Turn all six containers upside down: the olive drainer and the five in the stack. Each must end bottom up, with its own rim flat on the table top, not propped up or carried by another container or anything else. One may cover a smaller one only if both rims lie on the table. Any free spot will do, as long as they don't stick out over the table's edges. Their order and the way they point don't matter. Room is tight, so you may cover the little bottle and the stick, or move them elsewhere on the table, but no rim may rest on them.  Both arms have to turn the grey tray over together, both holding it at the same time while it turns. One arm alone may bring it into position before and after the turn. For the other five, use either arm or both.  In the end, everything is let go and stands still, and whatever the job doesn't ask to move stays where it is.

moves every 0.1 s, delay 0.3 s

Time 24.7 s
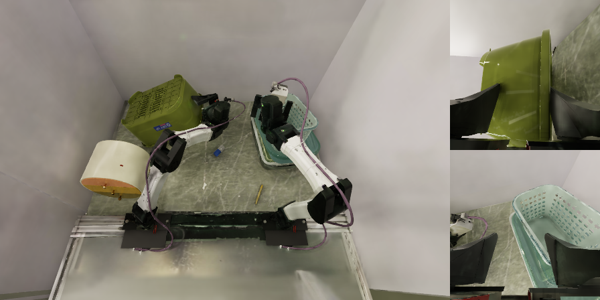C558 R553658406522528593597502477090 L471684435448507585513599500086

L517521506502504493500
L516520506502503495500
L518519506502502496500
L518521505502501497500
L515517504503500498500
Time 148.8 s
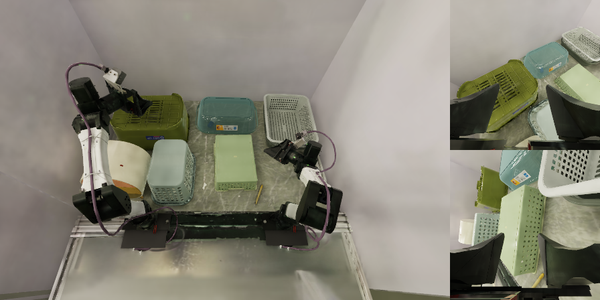C558 R560703381440532574561578516063 L425640401553518583584499446090

R507496532494509472493
R508502540495510472493
R510511531494509478495
R509513534495509478500
R509509538498508478500
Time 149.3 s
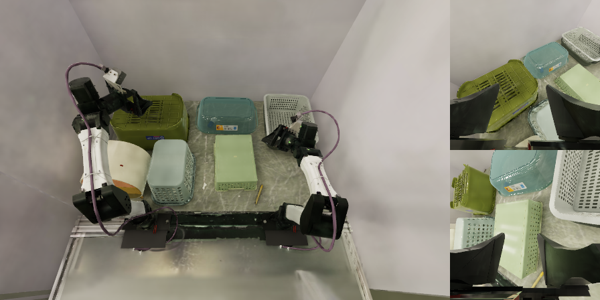C558 R557691389454548575581557513059 L425640401553518583584499446090

R506505538499507480500
R505504541500507479493
R506504542500507477493
R506503539501507479494
R505504542501506478495
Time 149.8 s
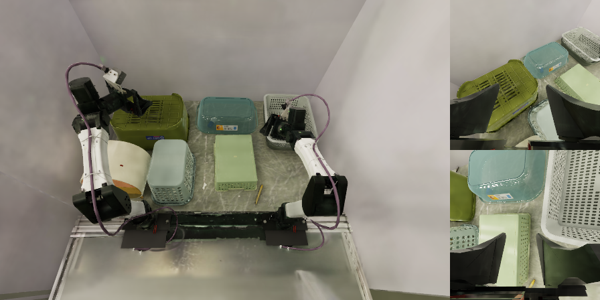C558 R557691402469559575592538508056 L425640401553518583584499446090

R507505542501507476500
R506504537501507479500
R505505539501507477500
R506506539500507476500
R507505534501507479500
